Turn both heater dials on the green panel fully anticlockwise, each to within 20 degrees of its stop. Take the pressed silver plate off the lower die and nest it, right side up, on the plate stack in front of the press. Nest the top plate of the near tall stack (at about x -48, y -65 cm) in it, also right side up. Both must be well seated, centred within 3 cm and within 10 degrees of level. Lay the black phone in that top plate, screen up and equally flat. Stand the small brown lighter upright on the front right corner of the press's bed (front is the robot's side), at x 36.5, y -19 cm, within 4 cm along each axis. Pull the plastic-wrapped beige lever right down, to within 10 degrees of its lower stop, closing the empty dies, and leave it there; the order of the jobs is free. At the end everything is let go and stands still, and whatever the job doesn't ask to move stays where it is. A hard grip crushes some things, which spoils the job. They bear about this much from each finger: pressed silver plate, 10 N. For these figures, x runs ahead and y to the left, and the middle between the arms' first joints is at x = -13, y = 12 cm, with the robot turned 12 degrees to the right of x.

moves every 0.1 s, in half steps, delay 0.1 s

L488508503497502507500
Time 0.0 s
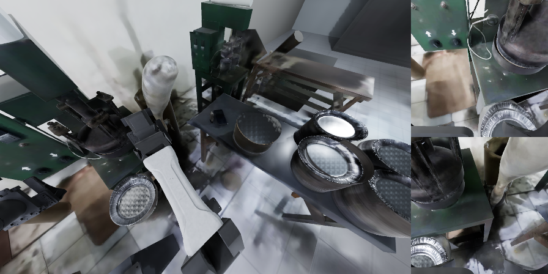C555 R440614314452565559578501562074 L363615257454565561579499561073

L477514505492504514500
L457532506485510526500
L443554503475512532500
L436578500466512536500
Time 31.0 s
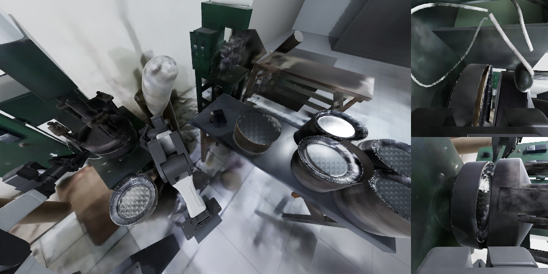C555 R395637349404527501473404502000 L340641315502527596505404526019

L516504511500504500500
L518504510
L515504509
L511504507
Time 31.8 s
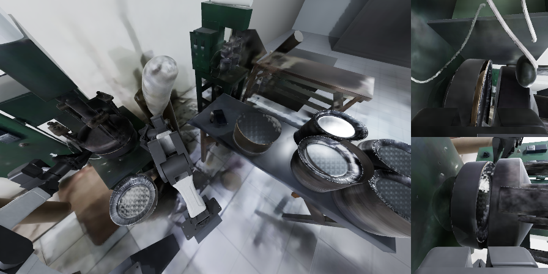C555 R395637349404527501473404502000 L342641316503527596505404526012

L504504502500500500495
L504504502500500500496
L501504502
hold
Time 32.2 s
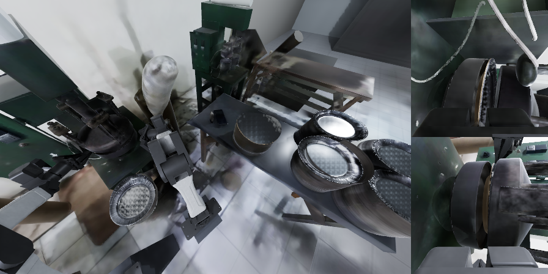C555 R395637349404527501473404502000 L343641316504526596506404526000

hold
hold
L497498499500498500508
L497490499
L497492499
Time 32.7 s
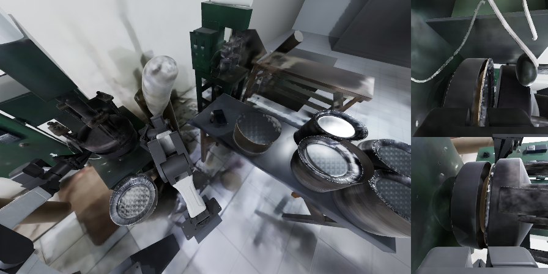C555 R395637349404527501473404502000 L343641316504526596506404526000

L500492500
L500490500
L500490500
L500490500
L500490500
L500490500
L500490500
L500490500
L500490500
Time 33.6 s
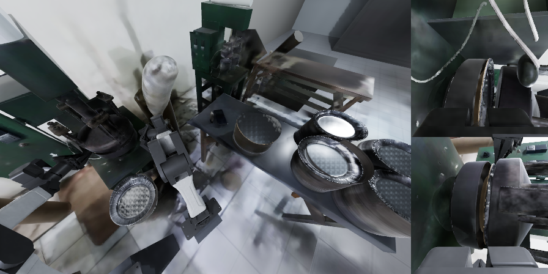C555 R395637349404527501473404502000 L343641316503527596505404527000

L500490500
L500490500
L500490500
L500490500
L500490500
L500490500
L500490500
L500490500
L500490500
L500492500
L500492500
hold
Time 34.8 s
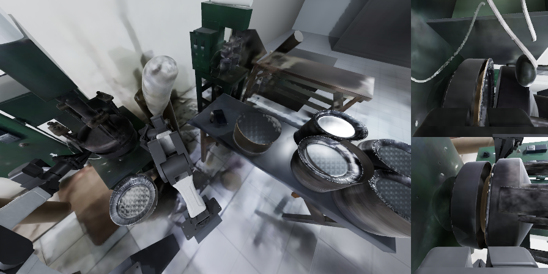C555 R395637349404527501473404502000 L343640316503526596505404526000

hold
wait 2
R504504502495508503514 L500500493
R509508506487516506507 L500500488503502501500
R517522508475528509508 L503498472
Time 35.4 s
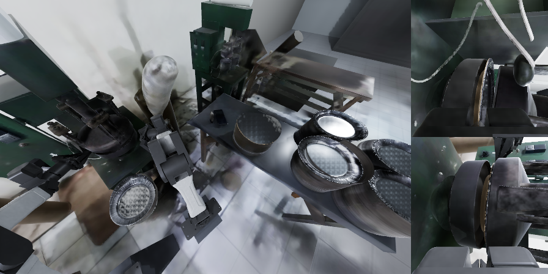C555 R395636350403525504475403501011 L343639316503526596506404526000

R524536508463536509500 L507500458506502501500
R527544509456540509512 L517502437
R528544511451542509505 L519504417502504499500
R527540513453544511510 L522504408
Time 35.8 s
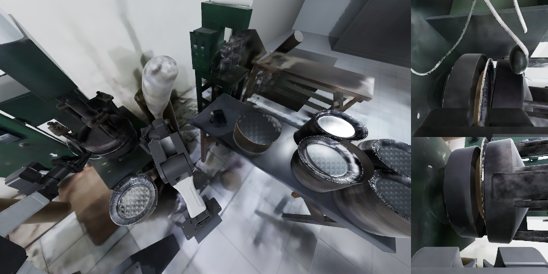C555 R400639352404520518483403518016 L346639308503525597506403525000

R525538510454544513506 L524504407503506501500
R521536508455542514510 L528504409504508502500
R520538506455542514506 L531508410502510503500
R513530501467530511500 L522508437502510503500
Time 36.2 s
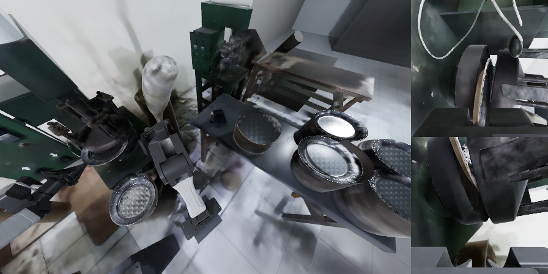C555 R404642355408519534496408538028 L350638294503525597504403525000

R515528502467532511506 L522506437502510503500
R517528504468534513506 L526508429502508503500
R519530504463538516509 L532510411502508503500
R519532504461540517505 L529508408502508503500
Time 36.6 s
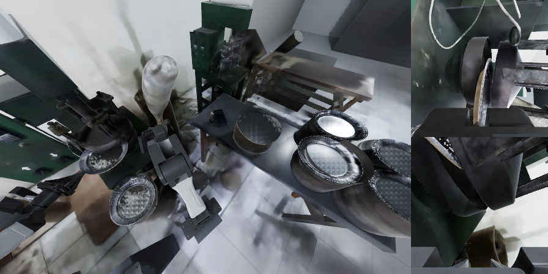C555 R407645357413519546508414551035 L354638283505524597505403524000

R520532506462540519509 L532510409502510503500
R519530507464540522506 L536512411502512503500
R513526501472530520500 L529514434502510503500
R510530501474526519505 L537518439503512505500
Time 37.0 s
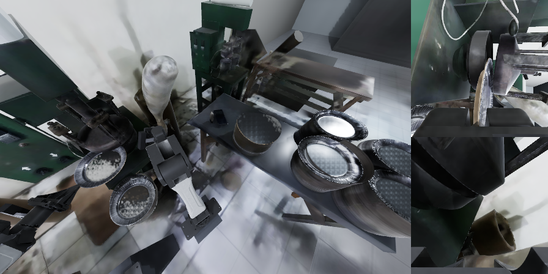C555 R410647360422519559527424559045 L358638270506524597505403524000

R509536499473524517505 L545524433502514503500
R507540500473524517500 L552528425503514501500
R507546503472528520505 L554530424505516504500
R506548506473530524505 L556532427506516506500
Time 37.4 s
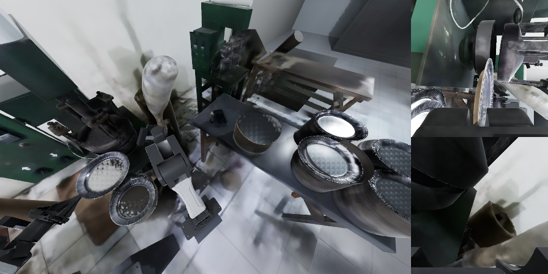C555 R413647362428517567541432561051 L365641260510526596504403525000

R504552502475524520500 L546528445506516510500
R503564505472526523500 L543534452507516512500
R503568508469530526500 L546542452506516513500
R500566512472530530508 L549560455503514512500
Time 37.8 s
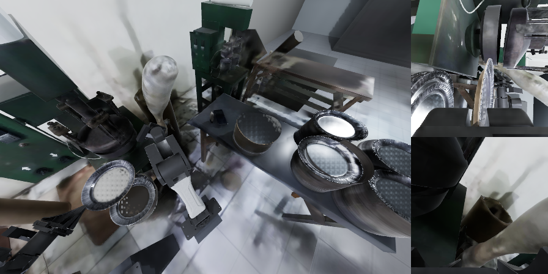C555 R415649364435515575557444560054 L373646251517527595504404526000

R497558514475530532508 L548572463502514515500
R495548515480526529500 L538568471504514514500
R493542516483524530500 L534580476503512508500
R492540517484524531500 L531590478500510504500
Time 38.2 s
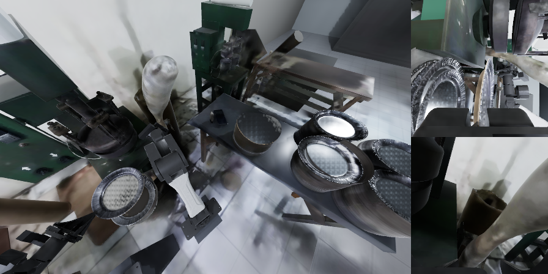C555 R416653366444512582573458555063 L379655247521528594513404526000

R491540515485522528500 L529584482499506503500
R488546515484524531505 L519578485
R488544515487524532505 L512572490
R487542513488520529500 L511564491498502494500
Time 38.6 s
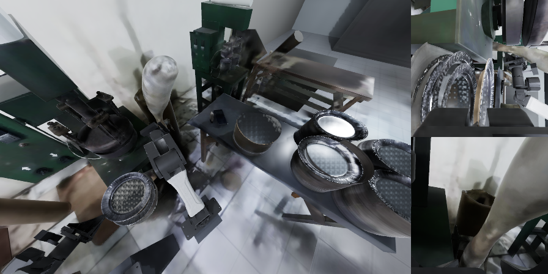C555 R417654369453507588584473547068 L381666246522529593518405525000

R488546515488522534500 L512544490499500491500
R488544519491526539500 L509528492
R487546520490526540500 L505518492
R489550516490524537500 L507518493500500493500
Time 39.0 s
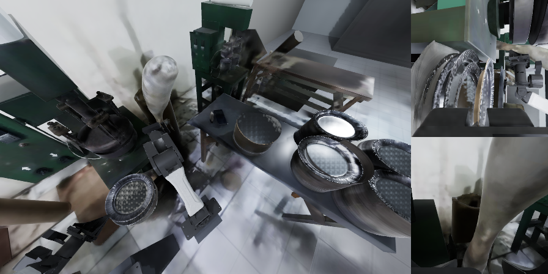C555 R416656373463502593592489537068 L382669246523529593517405526000

R490546514491522534500 L507518493500500493500
R490542511491520531506 L507518493500500493500
R489542509493518530506 L506512494
R489542509493518530500 L502504496
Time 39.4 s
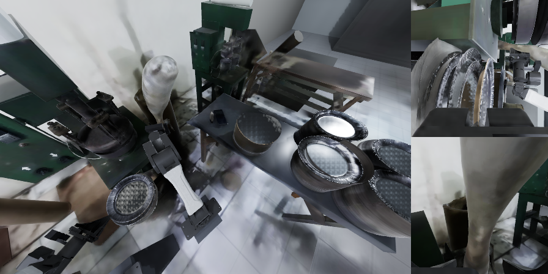C555 R416657376474498596596505526074 L383671245523529593515405527000

R490544506493514523500
R490542499493510516500
R488540496494506509500
R487536494496502505500
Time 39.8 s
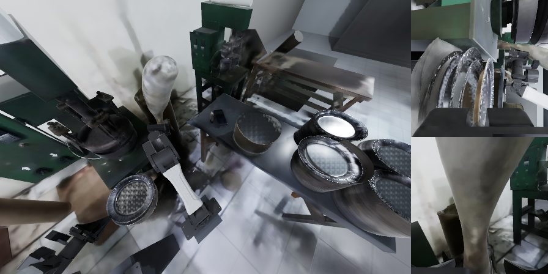C555 R417658378480497598597514520074 L383671245524528593515404525000

R486536492
R486540492
R486540492
R489536493
